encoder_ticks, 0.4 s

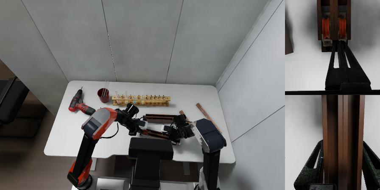R joints 20 113 -43 -3 26 -54, 275 -130 30, 8 49 -87, 99 -16 0, 42. L joints -34 125 -68 13 -31 62, 293 29 45, -8 -59 -80, -99 15 -2, 0. Camera -92 4 1042, 56 3 -83, 8 -100 1
2271,3338,1561,2010,2344,1431,42,1659,3465,1270,2193,1700,2751,0

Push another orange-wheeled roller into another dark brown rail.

2271,3338,1558,2015,2345,1431,0,1680,3459,1283,2206,1701,2770,0
